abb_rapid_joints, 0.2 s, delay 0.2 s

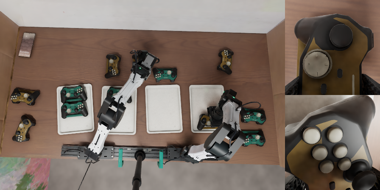R joints -31 104 63 -64 9 57, 190 -403 52, -32 0 -95, -95 -5 32, 65. L joints -32 138 113 -41 -18 -29, 508 11 58, 49 8 -87, 3 -100 -7, 63. Camera 142 8 1147, 17 -1 -99, 2 -100 1
T_ROB_R: MoveAbsJ [-30.6,104.5,62.6,-63.8,8.6,56.7], vmax, fine, tool0;
T_ROB_R: g_MoveTo 65.3;
T_ROB_L: MoveAbsJ [-31.6,138.1,113.0,-41.3,-17.5,-28.6], vmax, fine, tool0;
T_ROB_L: g_MoveTo 63.0;

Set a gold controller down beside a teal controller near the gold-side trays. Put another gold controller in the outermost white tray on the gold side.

T_ROB_R: MoveAbsJ [-30.3,105.2,62.0,-63.0,9.7,57.7], vmax, fine, tool0;
T_ROB_R: g_MoveTo 25.0;
T_ROB_L: MoveAbsJ [-32.5,138.3,111.8,-40.3,-18.9,-29.0], vmax, fine, tool0;
T_ROB_L: g_MoveTo 21.4;
